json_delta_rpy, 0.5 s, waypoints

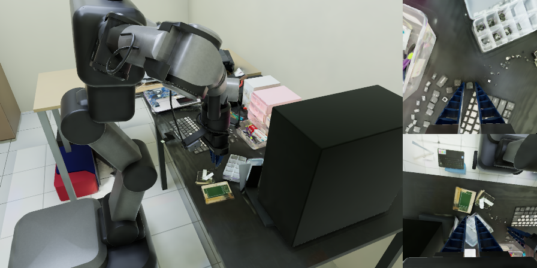R 242 -308 123, 1 0 -100, -14 99 0, 19. L 361 -100 17, 16 -30 -94, -88 -47 0, 24. Camera -76 -990 774, 30 76 -58, 93 -36 0

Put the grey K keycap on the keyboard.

{"right": {"position": {"x": -0.2, "y": 0.1, "z": 0.0}, "grip": 0.20}, "left": {"position": {"x": -0.9, "y": 0.4, "z": -5.0}, "rotation": {"roll": 0.2, "pitch": 0.0, "yaw": -0.2}}}
